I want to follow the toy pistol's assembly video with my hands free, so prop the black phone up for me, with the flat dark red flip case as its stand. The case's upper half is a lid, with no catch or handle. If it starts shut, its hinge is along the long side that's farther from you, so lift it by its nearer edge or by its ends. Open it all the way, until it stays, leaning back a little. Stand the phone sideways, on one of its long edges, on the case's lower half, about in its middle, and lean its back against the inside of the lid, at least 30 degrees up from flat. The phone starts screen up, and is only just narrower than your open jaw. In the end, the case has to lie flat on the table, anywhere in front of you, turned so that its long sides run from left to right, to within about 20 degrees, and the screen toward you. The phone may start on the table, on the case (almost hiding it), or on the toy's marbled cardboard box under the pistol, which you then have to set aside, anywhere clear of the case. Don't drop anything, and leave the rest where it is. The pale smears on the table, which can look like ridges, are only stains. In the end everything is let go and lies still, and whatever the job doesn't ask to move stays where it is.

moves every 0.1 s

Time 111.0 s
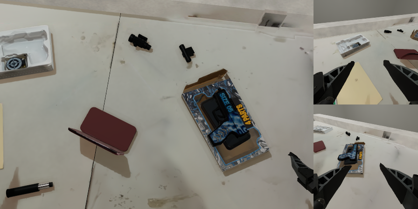C567 R596674295469558575592498540082e566658190 L397677312531560574593499463083e424663206

L510499498499506505500
L520498496499512510500
L528498494499518515500e476484481
L533498493498521517500e468478479
L535500490496522518500
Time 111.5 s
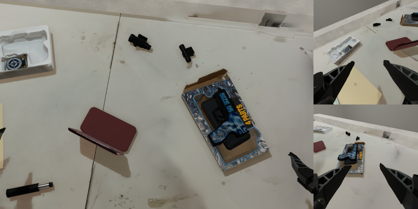C567 R596674295469558575592498540082e566658190 L409675311535569564578517439083e416658201

L535499491497522518500
L534498492498522518500e464473494
L534498492498522518500e459467498
L533501490497522519500
L531500492497522518500
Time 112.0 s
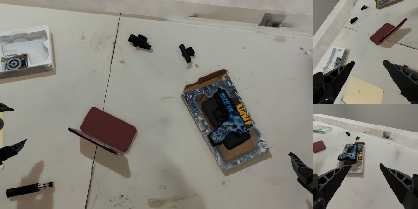C567 R596674295469558575592498540082e566658190 L427675307532582547541533415083e399644202

L530498493497522518500e459460523
L528497495499522518500e457452530
L526500493498523519500
L525500494498522519500
L527499496499520517500
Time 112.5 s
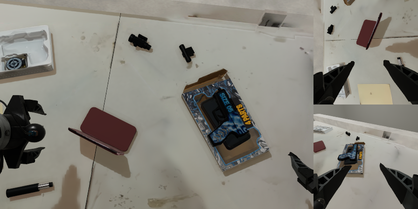C567 R596674295469558575592498540082e566658190 L442675303520593532495534406083e383626219

L531498497500519516500e493479554
L543503497501517514500e512514559
L557509497501517513500
L558511496501516509500e524512568
L544510499501514508500e519491559
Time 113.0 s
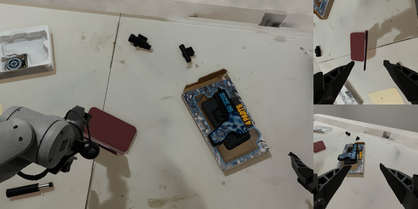C567 R596674295469558575592498540082e566658190 L463682299506597525463526411083e387627246

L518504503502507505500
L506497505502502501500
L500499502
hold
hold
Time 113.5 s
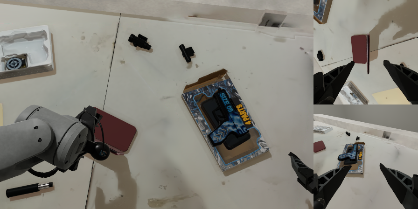C567 R596674295469558575592498540082e566657190 L466682300505596527458526413083e390625253

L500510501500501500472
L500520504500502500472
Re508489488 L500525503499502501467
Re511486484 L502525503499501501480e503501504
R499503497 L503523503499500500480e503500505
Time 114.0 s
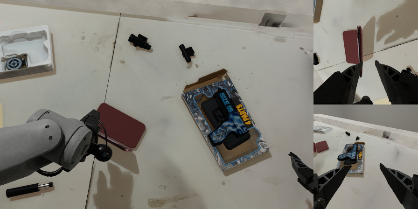C567 R596674295469558575592499540082e568655187 L466692302505596526456526414035e390627253

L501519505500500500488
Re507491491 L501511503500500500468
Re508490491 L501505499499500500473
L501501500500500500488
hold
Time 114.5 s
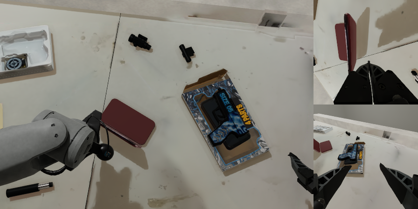C567 R596674295469558575592499540082e569653185 L467696303505596526457526414000e391628254

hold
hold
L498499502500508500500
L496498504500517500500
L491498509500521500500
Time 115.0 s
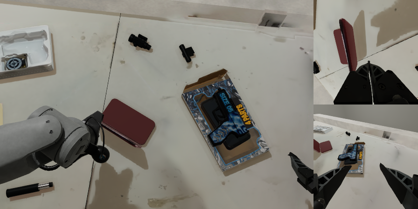C567 R596674295469558575592499540082e570652185 L467696304510596524442526423000e390626253

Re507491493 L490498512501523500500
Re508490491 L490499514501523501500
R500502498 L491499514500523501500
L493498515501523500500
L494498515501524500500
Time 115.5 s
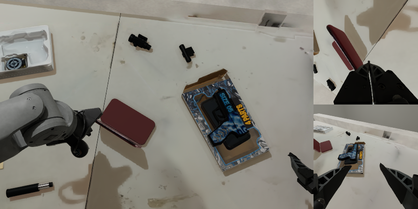C567 R595674295468558575592499540082e571650183 L464696309519596519415526454000e387622251

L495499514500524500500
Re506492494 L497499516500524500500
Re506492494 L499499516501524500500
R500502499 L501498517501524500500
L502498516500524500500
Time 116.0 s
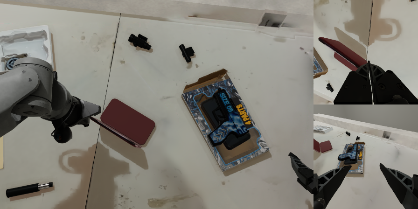C567 R596674295469558575592498540082e572649182 L462696315525596507403526497000e389621257

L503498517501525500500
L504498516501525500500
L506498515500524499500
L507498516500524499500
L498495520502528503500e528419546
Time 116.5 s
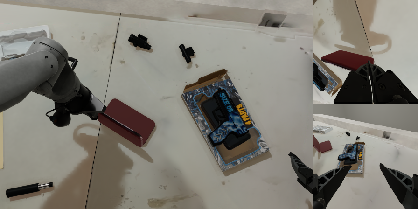C567 R596674295469558575592498540082e573648182 L467697320530595493414530541000e397611271

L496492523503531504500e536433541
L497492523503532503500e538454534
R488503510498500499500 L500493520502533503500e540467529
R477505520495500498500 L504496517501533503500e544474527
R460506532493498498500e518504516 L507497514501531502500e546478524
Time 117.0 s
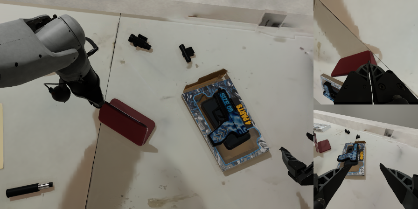C567 R590676301471563572592499539082e575649185 L470696328523596482445528579000e413594285

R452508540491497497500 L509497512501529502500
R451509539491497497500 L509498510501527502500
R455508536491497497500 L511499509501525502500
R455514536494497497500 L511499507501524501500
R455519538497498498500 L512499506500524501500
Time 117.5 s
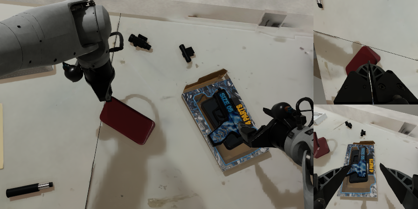C567 R567684319473575561591499541082e584655202 L475695332511596475489526596000e431590292

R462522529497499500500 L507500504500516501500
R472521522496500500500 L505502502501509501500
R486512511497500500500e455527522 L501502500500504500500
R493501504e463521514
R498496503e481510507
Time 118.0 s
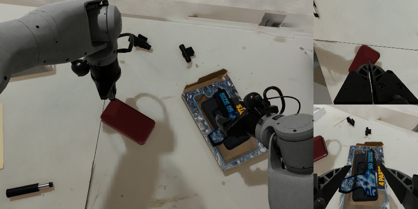C567 R558691326472577558590500543082e572664212 L477696332507596474500526597000e436590294

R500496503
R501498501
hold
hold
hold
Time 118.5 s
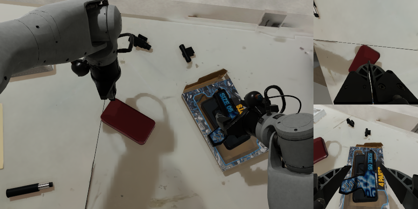C567 R558690327472576558591500543082e571665213 L477696332507596474500526597000e436590294

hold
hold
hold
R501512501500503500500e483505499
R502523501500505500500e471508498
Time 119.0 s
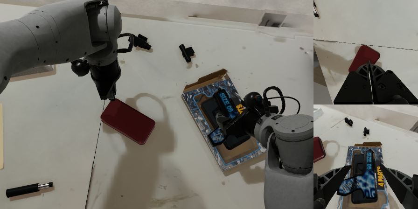C567 R558693327475576559592500540082e568666213 L477696332507596474500526597000e436590294

R499524500499503501500
R500520499
R500519499
R499519499e482503500
R499512499e485503500
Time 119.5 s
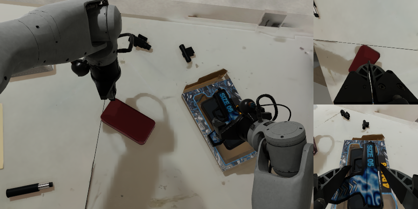C567 R559702327476577559592500538082e560668212 L477696332507596474500526597000e436590294

R499503500
hold
hold
hold
R500500500500500500460
R500500500500500500460
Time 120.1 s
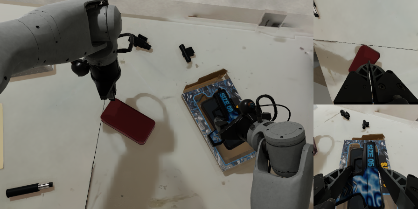C567 R558703327475577559592501538065e558668212 L477696332507596474500526597000e436590294

R500500500500500500460
R500500500500500500460
R500500500500500500460
R500500500500500500460
R502488500 L494495498500490500514
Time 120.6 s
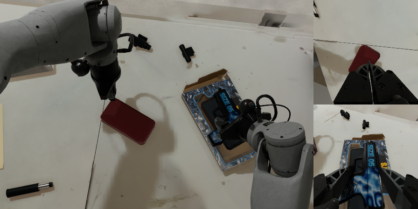C567 R558703327475577559592501538063e558668212 L477696332507596474500526597000e436590294

R504475501 L488489497500481500514
R523475508501495499490 L481481496500472500536
R540483513501489499490e540493524 L477477494501465500527
R558492517500487499490e548487530 L474476492501463499540
R564497520501486500490 L475476490500463498528
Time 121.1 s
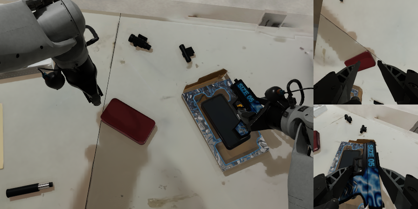C567 R575694332464576554584501554063e577663223 L465687329520597483444525579057e413585284

R568500519500486499490 L475480488500463498531e452490467
R565500518499486500490e554463536 L475483485500463499518e461483465
R557506517500487500490e546461534 L471484484500460501509
R551515513499489499490 L470484482500458500500e466480458
R533526509498495500490 L468486479500456500500e466484454
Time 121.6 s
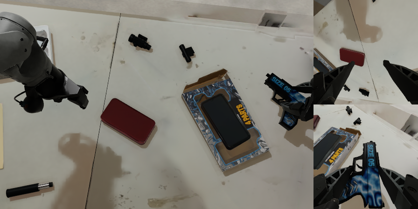C567 R601697339453577544568499573063e597649240 L454681323527596498409526533082e396580269

R523530508 L469488478500458500500
R513533504e503490516 L473489478500463500500
R510530504e503490516 L475490480500464499500
R508518500 L476491480500463499500e473526449
R502505500 L476491480501463499500e476536447
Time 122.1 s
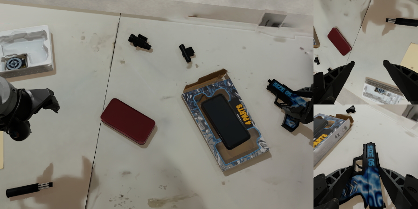C567 R609711342453577544568500573063e598644249 L437677311518597518414524456082e381585242

L478491479501463498500
L478492480501463498500
L483493484501470498500
Re506495498 L488494488501478498500
Re506495498 L495496494501489499500
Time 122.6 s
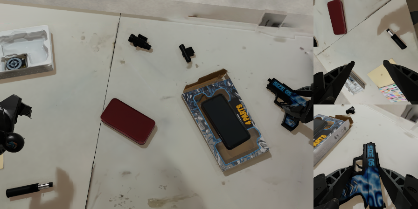C567 R609711343453576544569500573063e598644249 L427675303507596525449525417082e377601223

R501502497 L501497499
L501498501
hold
hold
hold
R500501499500500501519
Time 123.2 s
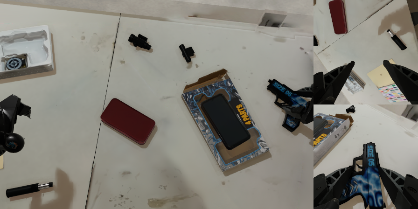C567 R609711342453577544568500573064e599643249 L427674303507596526450526417082e377602222

R500501499500500501519
R499500500500500500516
R500498502
hold
hold
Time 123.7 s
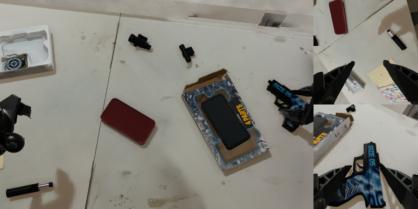C567 R609712342453577543568500573081e599643248 L427674303507596526450526417082e377602222

R500498501
R500486501
R499473501
R489468501499497501500
R477470501498494501500
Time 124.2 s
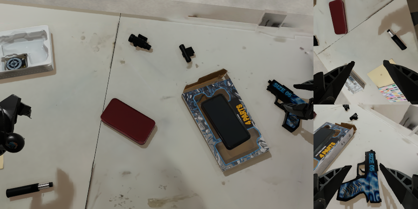C567 R606701342451577541566502575081e601641247 L427674303507596526450526417082e377602222

R457476503497489502500e506492501
R443481503496485503500e503492508
R438484502494483502500
R438482505495484502500
R437482506496484503500
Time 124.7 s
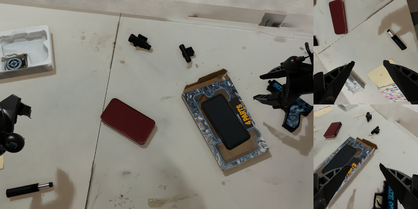C567 R580692343441577522547511588081e600639252 L427674303507596526450526417082e377602222

R437483504496484503500e493491526
R438485502495485503500e497484526
R442490498495484502500
R443495496495486502500
R444498494496488502500
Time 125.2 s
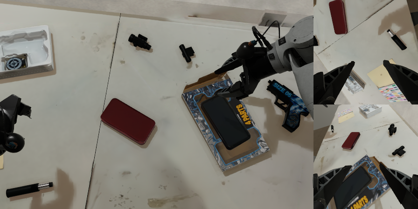C567 R546686342433574496519522596081e595635266 L427674303507596526450526417082e377602222

R446501491497492501500
R447503489498495500500
R448507485499495501500e494505503
R448511483499495501500e494504503
R451514481498495500500
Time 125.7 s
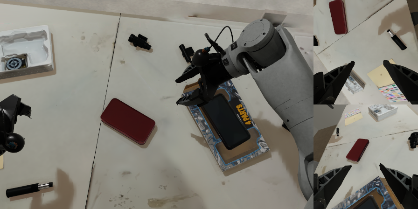C567 R522689336433573489511525596081e590637269 L427674303507596526450526417082e377602222

R448513480498495501500
R449515479498496501500
R449515479498496501500
R458512482499496501500e486507506
R465510485499496500500e489503506
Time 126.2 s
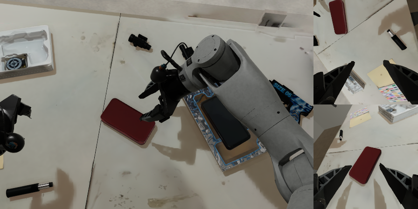C567 R496696326432571482503527596081e582643271 L427674303507596526450526417082e377602222

R483505493
R494501497
hold
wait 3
R504512501
R508524501
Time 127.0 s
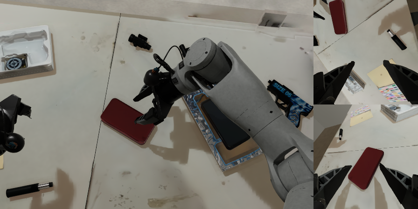C567 R494699325433572481501527596081e580644271 L427674303507596526450526417082e377602222

R506529498
R502526496
R497518493
R495512491
R492503487
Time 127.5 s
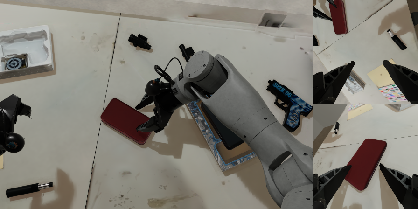C567 R494708324433572481502527596081e578646270 L427674303507596526450526417082e377602222

R490497484
R489494484499501501500
R488493483498502502500
R488493487492510503500
R488492492486518505500
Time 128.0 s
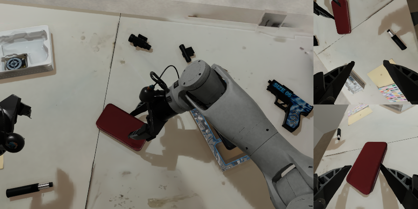C567 R489705317430569484513535593082e580650263 L427674303507596526450526417082e377602222

R488491494483522506500
R486490493482524507500
R487491493484522506500
R488492493485520506500
R488486489492511504500
